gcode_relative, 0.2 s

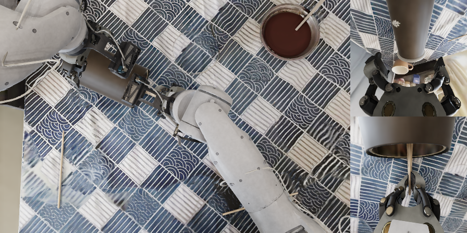R 436 52 21, 29 43 -86, 90 -43 8, 4. L 504 202 145, 0 1 -100, -91 42 1, 121. Camera 292 -6 866, 11 2 -99, 0 -100 -2

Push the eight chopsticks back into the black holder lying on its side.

T1 G91 G1 X2.2 Y4.9 Z0.0 A0.0 B0.0 C0.0 S0.0
